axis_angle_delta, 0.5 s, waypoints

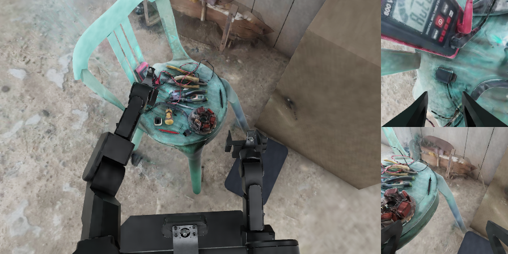R 436 -231 120, 93 -1 -36, -1 -100 -1, 100. L 642 139 57, 38 4 -92, -31 -93 -17, 40. Camera 63 -8 1180, 36 -2 -93, -5 -100 1

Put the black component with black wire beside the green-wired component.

right position: 0.0 0.1 0.2; gripper: 9.9
left position: 0.9 0.2 -0.9; rotation: 0.79 -0.23 0.58 0.6; gripper: 4.0
